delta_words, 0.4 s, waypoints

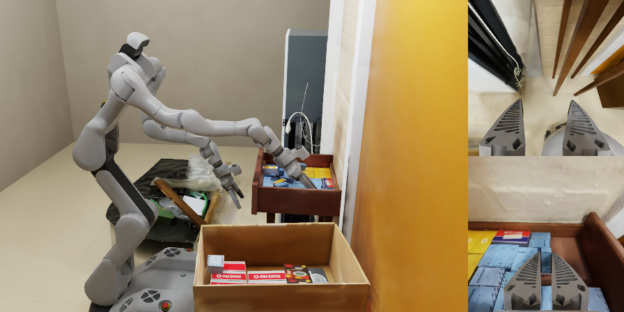R 361 801 1745, 68 73 -7, -10 0 -99, 26. L 36 1038 2118, 49 87 -6, -13 1 -99, 119. Base. Camera 811, 0 34 94, 100 0 0

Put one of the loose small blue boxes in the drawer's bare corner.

R left 2 down 3 near 1 tipaway 0 close 4 L right 0 close 1 B500500500
